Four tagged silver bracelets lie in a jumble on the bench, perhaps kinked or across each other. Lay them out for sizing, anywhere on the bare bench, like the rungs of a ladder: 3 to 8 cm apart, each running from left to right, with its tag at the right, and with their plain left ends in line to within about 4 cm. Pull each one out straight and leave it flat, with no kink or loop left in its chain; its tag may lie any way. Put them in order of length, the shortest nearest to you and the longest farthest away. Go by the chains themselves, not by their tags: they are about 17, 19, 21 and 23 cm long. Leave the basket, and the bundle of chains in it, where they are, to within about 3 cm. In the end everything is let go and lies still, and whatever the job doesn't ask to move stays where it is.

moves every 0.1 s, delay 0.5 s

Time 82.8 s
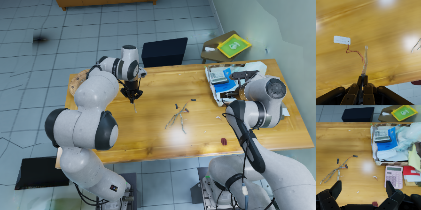C561 R591709377496588548600500507089e590660226 L455749391494595470599501483008e439636304

L469497492501485499493
L468497492501484499493
L463498492501483499493
L471498493501486499493
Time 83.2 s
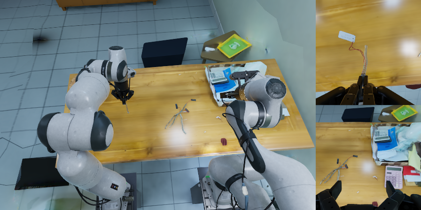C561 R591709377496588548600500507089e590660226 L444750389498595469600501497008e435635301

L469498493501485499493
L468498494502484499493
L463498494502482500493
L471498494501485499493
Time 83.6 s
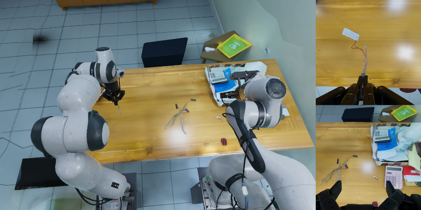C561 R591709377496588548600500507089e590660226 L432749388503595469599501511008e432635299

L470497494501485499493
L469497494501484499493
L463497495501483500493
L471497496501486500493
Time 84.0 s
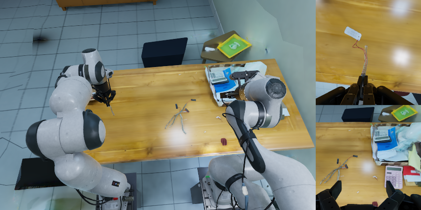C561 R591709377496588548600500507089e590660226 L420750386507595470597501525008e430635298

L469497497501485500493
L467497498501484500493
L461497499501482500493
L468497501501486500493
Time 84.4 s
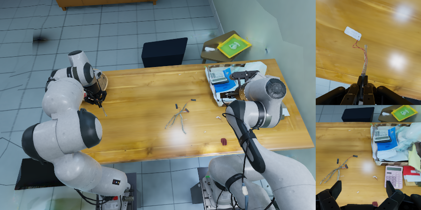C561 R591709377496588548600500507089e590660226 L410750385511595472593500537008e428635298

L465498502500485500493
L463499503500485500493
L458499504499483500493
L465500505499486501493
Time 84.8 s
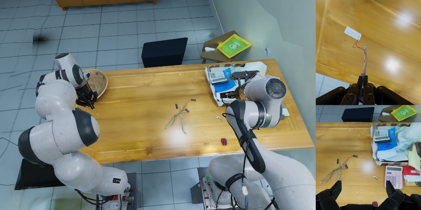C561 R591709377496588548600500507089e590660226 L397750382515595474586500552008e425635297

L463499504499485501493
L462499504498484500493
L457499504498483500493
L464499503498486500493
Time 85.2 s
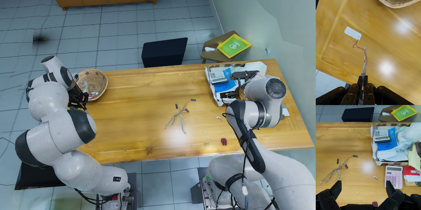C561 R591709377496588548600500507089e590660226 L386749380519596478577499563008e423635297

L463498502498486500493
L462498502498485499493
L457497502498483499493
L465497502497486499493
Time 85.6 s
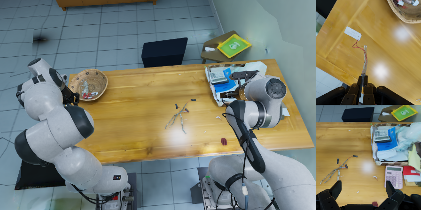C561 R591709377496588548600500507089e590660226 L375749379522596482567499574008e421636300

L464501501497485499493
L464505502497483499493
L479514503497483499493
L494522502497485499493
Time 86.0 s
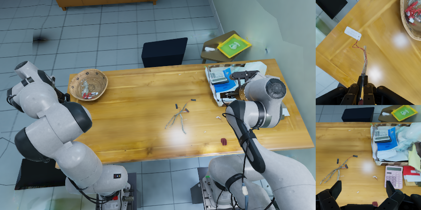C561 R591709377496588548600500507089e590660226 L363750378524596486556498583008e418637304

L516526505498488499493
L531528507499490500493
L541528507499492500493
L548525506500490500493
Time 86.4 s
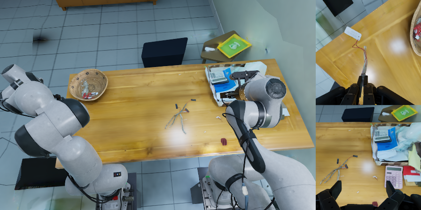C561 R591709377496588548600500507089e590660226 L353750377526596489545498589008e416639307

L552521505501488500493
L554517503501487500493
L555514501502486500493
L556514500502485500492
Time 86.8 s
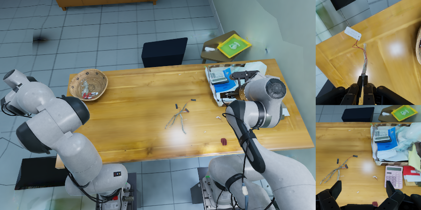C561 R591709377496588548600500507089e590660226 L353758376528595490532500595008e415641311

L556514500502484500493
L555515500502485501493
L553516501502487502493
L552517501502488503493
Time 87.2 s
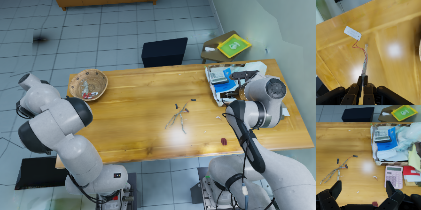C561 R591709377496588548600500507089e590660226 L366766378529595492523502597008e418640309

L550519501502491504493
L549522501502493505493
L547523501502495506493
L546524501501496507493
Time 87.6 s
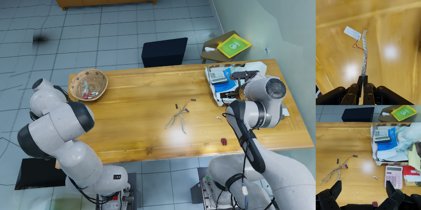C561 R591709377496588548600500507089e590660226 L380772378528596496509502600008e420637305

L545525502501497508493
L543526502501498509493
L542528502501498509493
L541531502501498509493
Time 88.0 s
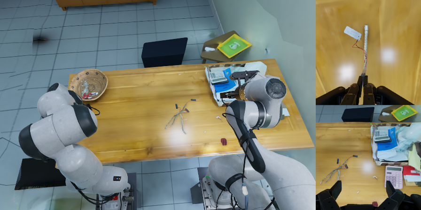C561 R591709377496588548600500507089e590660226 L393780378524597498502501600008e423636303

L540532502500498510493
L541532502500498509493
L543531503500499509493
L539527503500499508493
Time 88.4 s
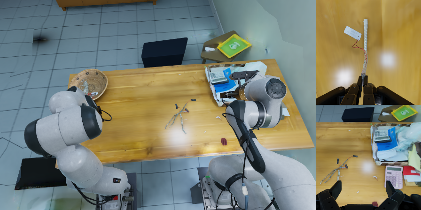C561 R591709377496588548600500507089e590660226 L405787378516599500500500600008e427637304

L540522503500499506493
L539517503500499505493
L536513503500499504493
L526509503500500503493
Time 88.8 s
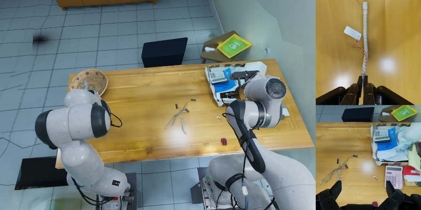C561 R591709377496588548600500507089e590660226 L417796378508600500499500600008e432638309

L523506504
L519504504
L519503505
L518502505
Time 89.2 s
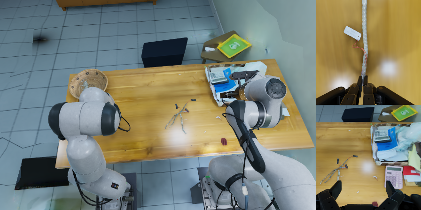C561 R591709377496588548600500507089e590660226 L429802378502600500499500600008e439641314

L517502505
L516502505
L515503506
L515503506
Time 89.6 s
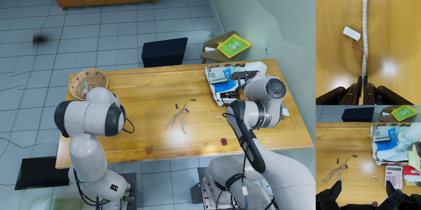C561 R591709377496588548600500507089e590660226 L435803378501600499499501600008e442642315

L514503506
L511503506
L508503506
L506502506
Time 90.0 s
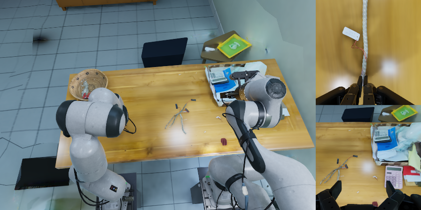C561 R591709377496588548600500507089e590660226 L439803377501600499499501600008e443642315

L505502506
L505502505
L503502503
L502502502
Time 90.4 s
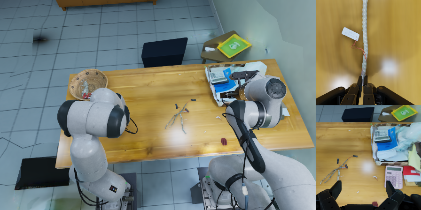C561 R591709377496588548600500507089e590660226 L441803377501600499499501600008e444642315

L500501500
hold
hold
hold
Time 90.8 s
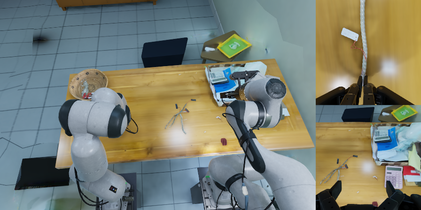C561 R591709377496588548600500507089e590660226 L442803378500600500499500600008e445642315

hold
hold
hold
hold
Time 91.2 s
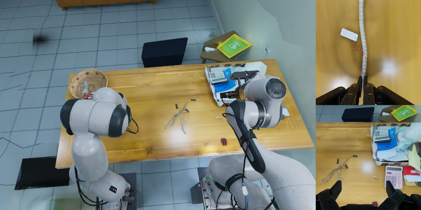C561 R591709377496588548600500507089e590660226 L443804379500600500499500600008e445643316

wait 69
L500500501500500500517
L500500501500500500517
L500500501500500500515
L500500501500500500506
L501487500
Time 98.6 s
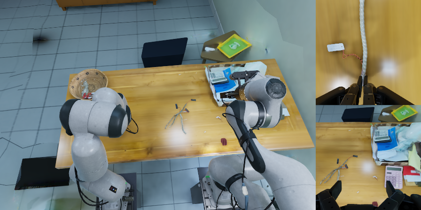C561 R591709377496588548600500507089e590660226 L443804379500600500499500600008e445643316

L503474500500502500500
L509466499500506500500
L519461496500509499500
L528465492500514498500
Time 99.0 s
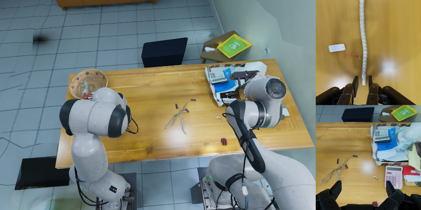C561 R591709377496588548600500507089e590660226 L443804379500600500499500600024e445643316

L534471488499518498500
L536477485499521498500
L537481484499524499500
L537484485499526499500
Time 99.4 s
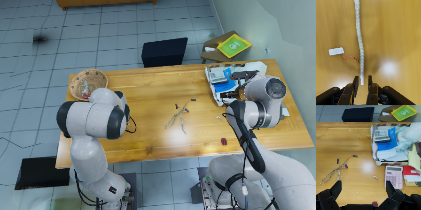C561 R591709377496588548600500507089e590660226 L442799380498600500505500600024e444641313

L537486485499527499500
L537489485499528499500
L537491486499528499500
L537493487499528499500
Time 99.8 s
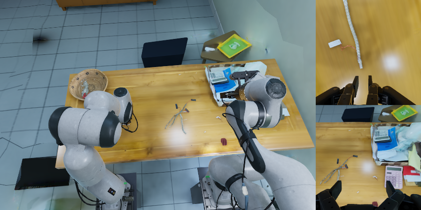C561 R591709377496588548600500507089e590660226 L448792381499600501520500598024e442638306

L536494488499528499500
L536495489499528499500
L536495491499528499500
L537495491499528500500
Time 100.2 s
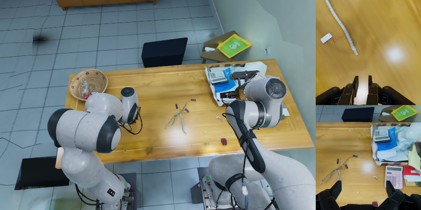C561 R591709377496588548600500507089e590660226 L459789378499600501548500588024e442636303

L537496492498528500500
L537497492498528500500
L537499493498528500500
L537501493499527501500
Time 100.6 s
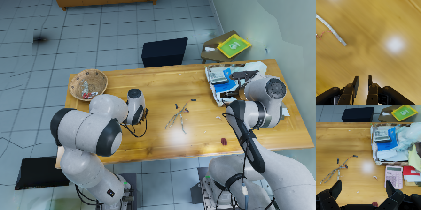C561 R591709377496588548600500507089e590660226 L469789376500600501571499571024e443636302

L537502493499527501500
L537502492499528501500
L536502493498528501500
L536504493498528501500
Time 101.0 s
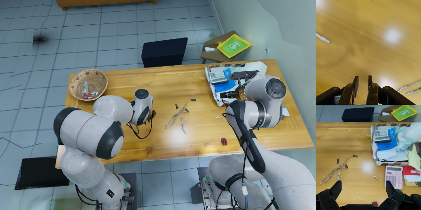C561 R591709377496588548600500507089e590660226 L479787374500600501588499548024e445636301

L536506494498528501500
L535511494499527501500
L532514494499524501500
L527515494499520501500
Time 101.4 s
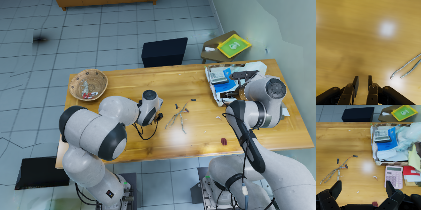C561 R591709377496588548600500507089e590660226 L487787373501600502597499525024e448637301

L523514496499516501500
L520513497499513501500
L518511498500511500500
L516510498500509500500
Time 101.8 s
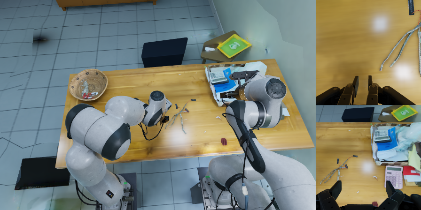C561 R591709377496588548600500507089e590660226 L498788372501600501600499494024e452639303

L515509498500508500500
L515508498500508500500
L515508497500508499500
L514507497500506499500
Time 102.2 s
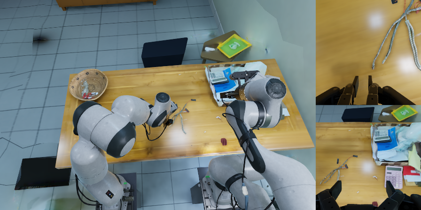C561 R591709377496588548600500507089e590660226 L503792370500600500598500478024e455641306

L511506497500504499500
L508504498
L507503498
L507502498
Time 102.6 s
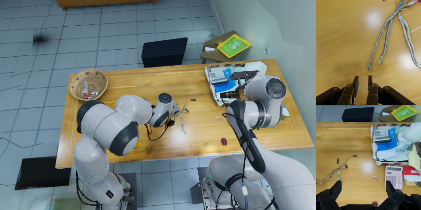C561 R591709377496588548600500507089e590660226 L505794370499600500596501471024e457642308

L507502498
L506502498
L504502499
L502501499
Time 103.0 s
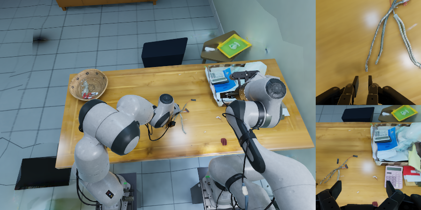C561 R591709377496588548600500507089e590660226 L507795370499600499594500467024e458643309

hold
hold
hold
hold
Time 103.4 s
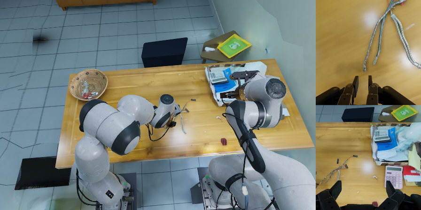C561 R591709377496588548600500507089e590660226 L508795370500600500594500466024e458643309

L501503502500500500500
L501506504500501500500
L501508506500502500500
L500510507
L500511507500503500500
L499510508500504500500
L499509508500504500500
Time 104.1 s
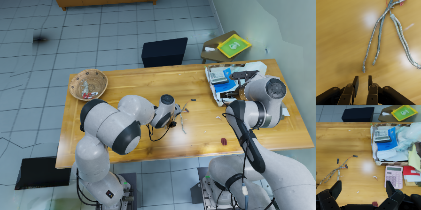C561 R591709377496588548600500507089e590660226 L508795370500600500594500466024e459643309

L498506507
L498504505
L497502504
L497501503
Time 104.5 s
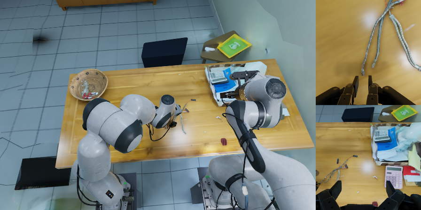C561 R591709377496588548600500507089e590660226 L509798371500600500593500464024e460645311

L497500503
L497500503
L497500502
L498500501
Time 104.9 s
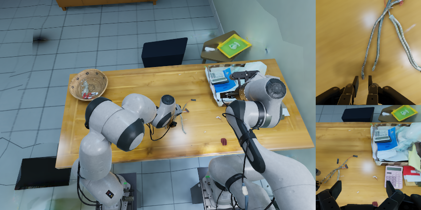C561 R591709377496588548600500507089e590660226 L509800372500600500593500462024e461646313

hold
hold
hold
hold
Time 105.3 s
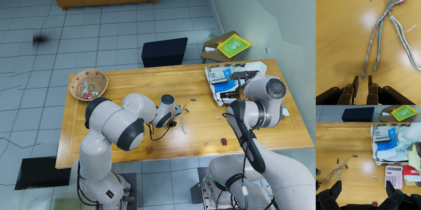C561 R591709377496588548600500507089e590660226 L509800373500600500592500462024e461646313

hold
hold
L499504500
L500508500
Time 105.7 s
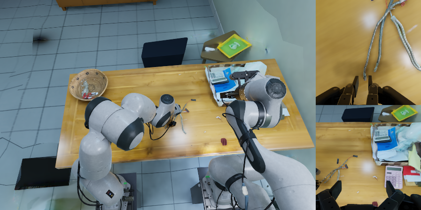C561 R591709377496588548600500507089e590660226 L509800373500600500592500461024e461646313

L500508500
L500510500
L501510501
L501509501
L501508502
L501507502
L501505502
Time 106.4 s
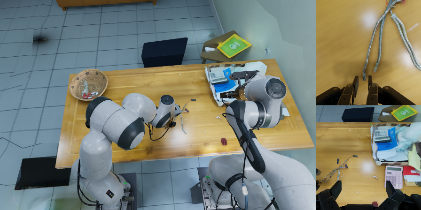C561 R591709377496588548600500507089e590660226 L509801372500600500592500461024e462647314

L501504502
L501503502
L501502502
L501502502
